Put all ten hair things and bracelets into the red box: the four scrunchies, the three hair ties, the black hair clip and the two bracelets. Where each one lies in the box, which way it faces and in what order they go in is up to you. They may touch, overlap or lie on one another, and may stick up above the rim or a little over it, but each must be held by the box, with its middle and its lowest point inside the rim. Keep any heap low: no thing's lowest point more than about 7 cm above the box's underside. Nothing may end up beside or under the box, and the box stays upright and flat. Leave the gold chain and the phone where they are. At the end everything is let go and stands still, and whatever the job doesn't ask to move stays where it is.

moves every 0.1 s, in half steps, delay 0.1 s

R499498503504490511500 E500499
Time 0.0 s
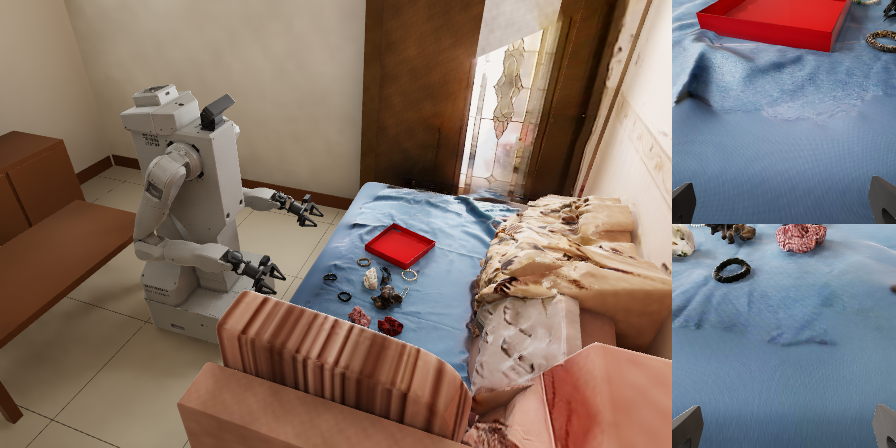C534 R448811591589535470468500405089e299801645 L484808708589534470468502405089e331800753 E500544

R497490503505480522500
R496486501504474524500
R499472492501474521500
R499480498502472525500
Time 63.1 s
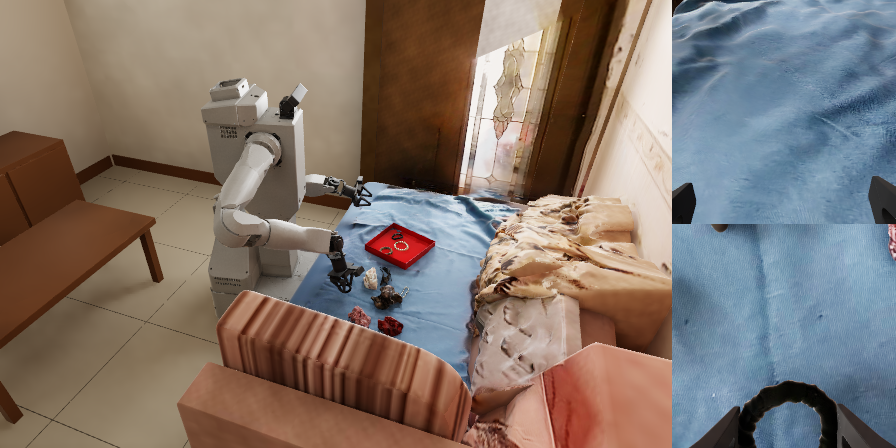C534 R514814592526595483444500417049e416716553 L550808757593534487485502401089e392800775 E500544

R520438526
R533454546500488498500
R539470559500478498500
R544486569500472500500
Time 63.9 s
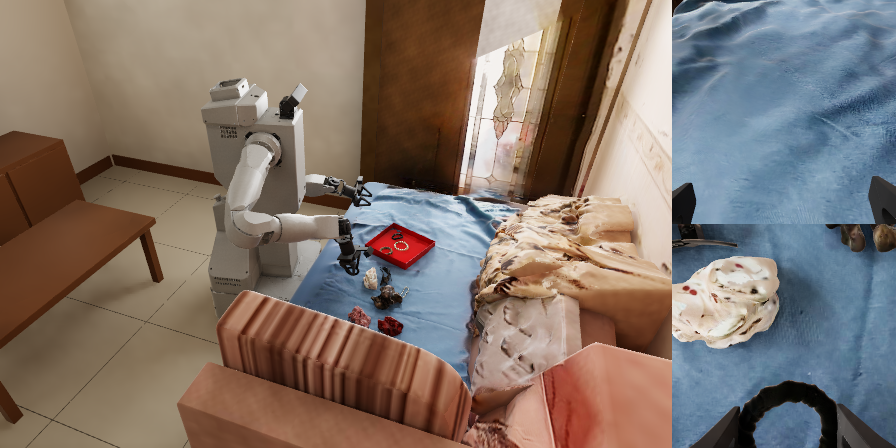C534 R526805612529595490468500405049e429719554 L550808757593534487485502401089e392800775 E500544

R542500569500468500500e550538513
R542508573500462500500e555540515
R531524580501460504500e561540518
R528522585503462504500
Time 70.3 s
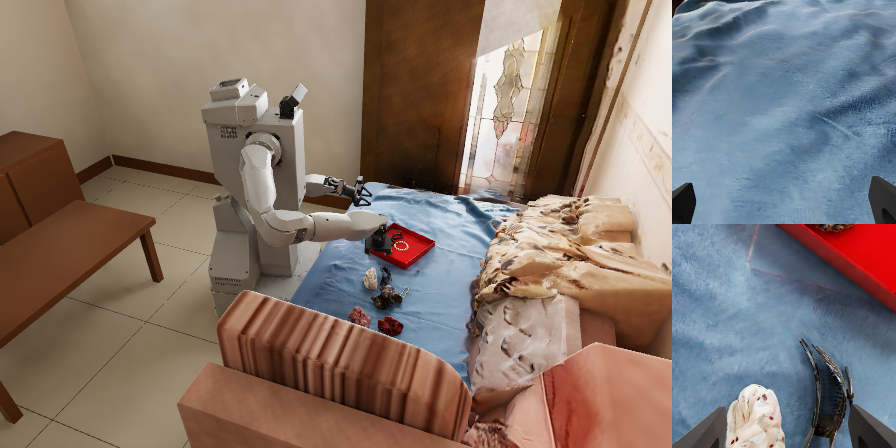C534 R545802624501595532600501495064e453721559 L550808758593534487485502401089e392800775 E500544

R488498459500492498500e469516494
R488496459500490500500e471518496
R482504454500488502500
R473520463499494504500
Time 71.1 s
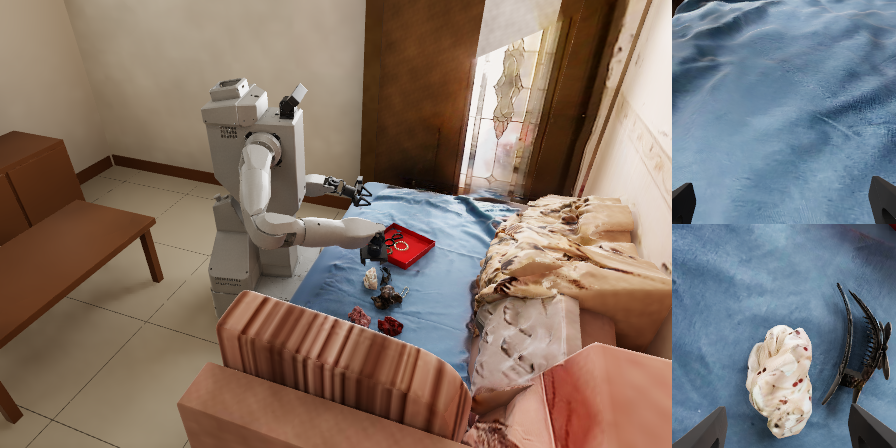C534 R542801614499595532600500504064e445722557 L550808758593534487485502401089e392800775 E500544

R491508479
R491508481500498502500
R491508481
R494506485
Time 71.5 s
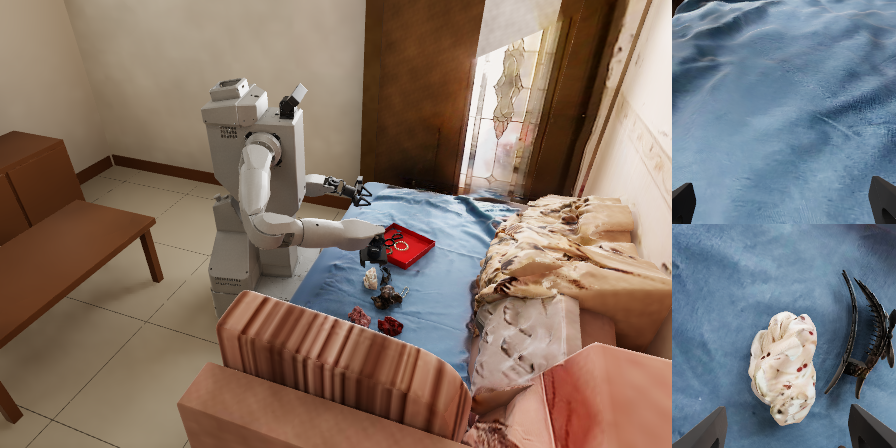C534 R541802611498595532600500506064e444722556 L550808758593534487485502401089e392800775 E500544

R495504491
R497504494
R497504494
R497504496
R497504496
R497504496
R497502496
R497502496
R497502496
R497502496
R497502496
R497502496
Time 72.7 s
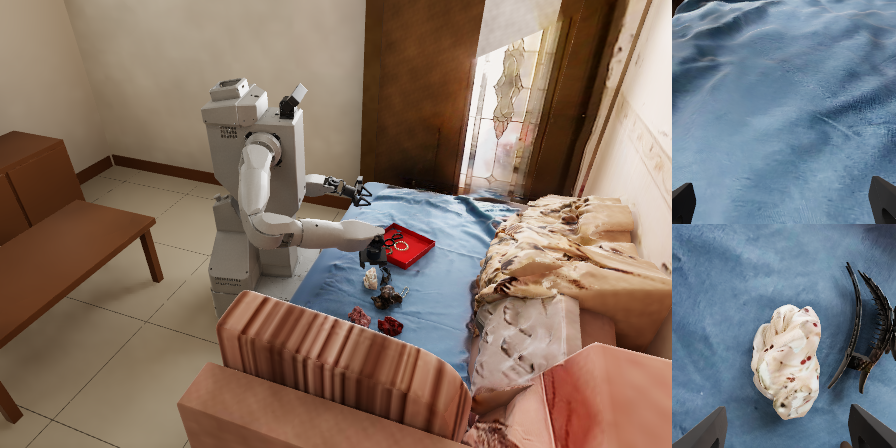C534 R541802610498595532600500506064e444722556 L550808758593534487485502401089e392800775 E500544

hold
hold
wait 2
R501516504500496500500
R501534508
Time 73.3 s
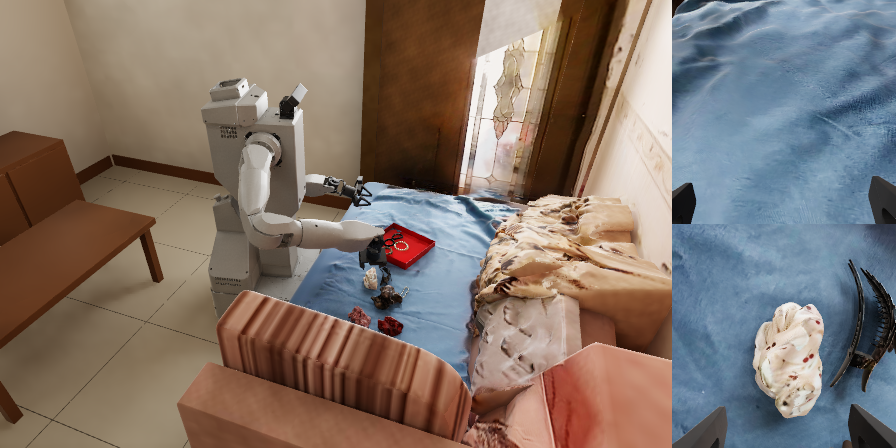C534 R540803609498595532600500506064e444722556 L550808758593534487485502401089e392800775 E500544

R500546512500496500500
R498552518500494500500
R499550522500492500500
R501550520500494498500e512532511
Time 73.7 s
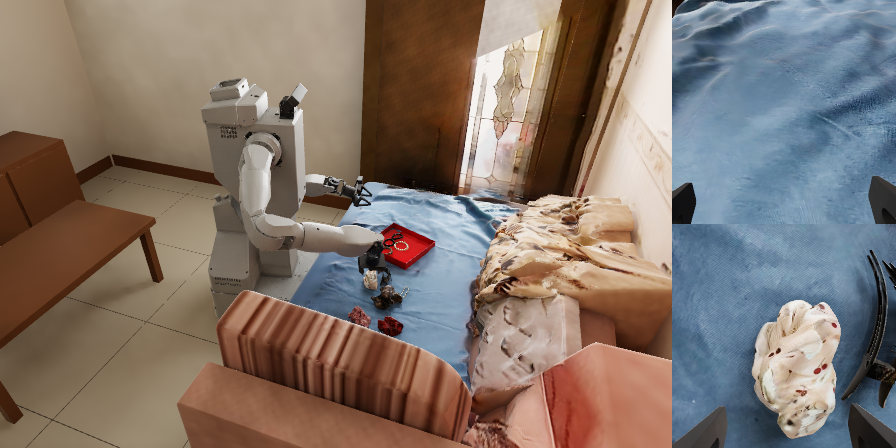C534 R540812610497595531600501509064e445725557 L550808758593534487485502401089e392800775 E500544

R500548518e510534511
R495554519
R494546517502498502495
R496530515502498502495
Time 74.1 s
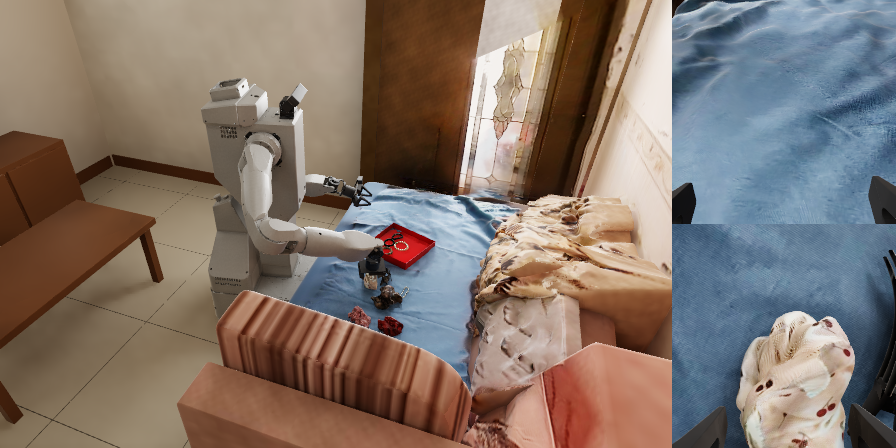C534 R539821613496595531599500511062e447729558 L550808758593534487485502401089e392800775 E500544

R503512510500498500490
R505502507500500500490
R505498507500500500490
R505498505500500498490
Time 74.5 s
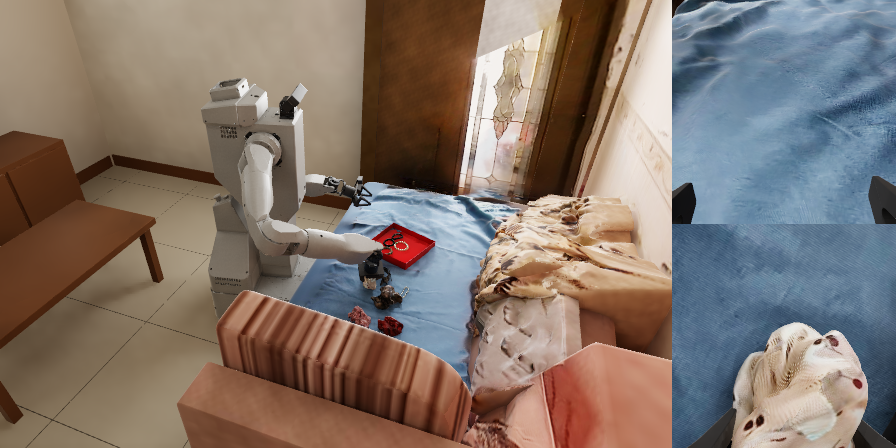C534 R539823613496595531599501511047e447730559 L550808758593534487485502401089e392800775 E500544

R505498505500500498490
R503498506502500500490
R503484504502500500495
R503472504500500500495
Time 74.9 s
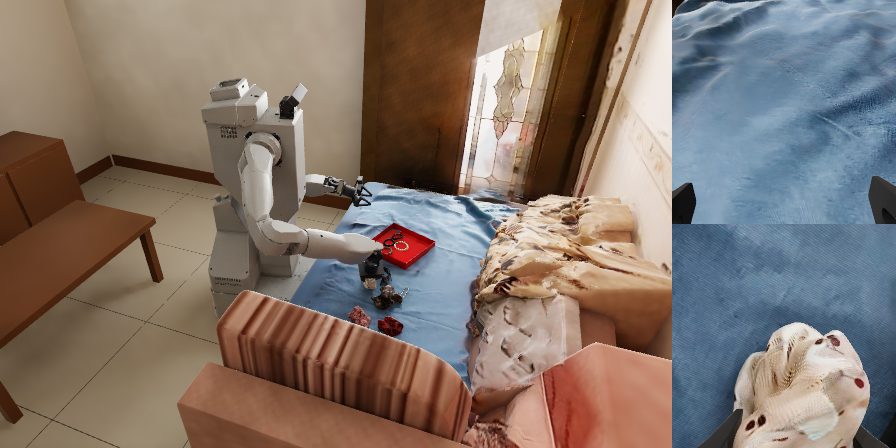C534 R539823613496595531599501511044e447730559 L550808758593534487485502401089e392800775 E500544

R507448505500500498495
R509432509500500498505
R513446506
R510474503
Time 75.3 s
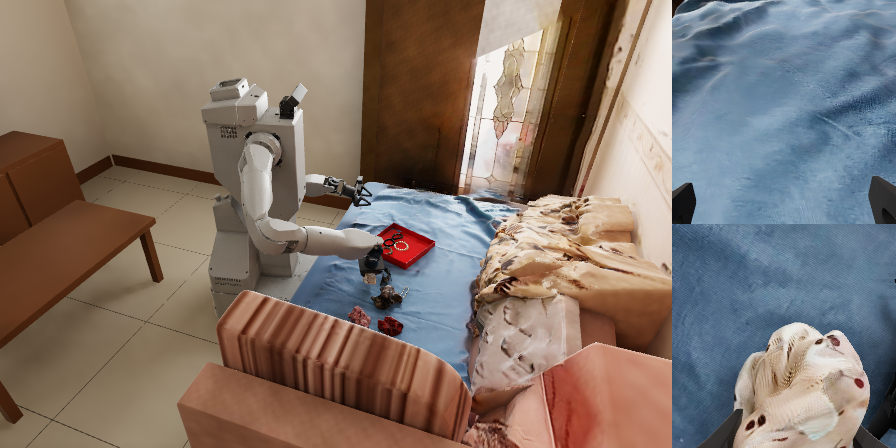C534 R540813614496595531599501512044e447728558 L550808758593534487485502401089e392800775 E500544

R505494503
hold
hold
R501498504
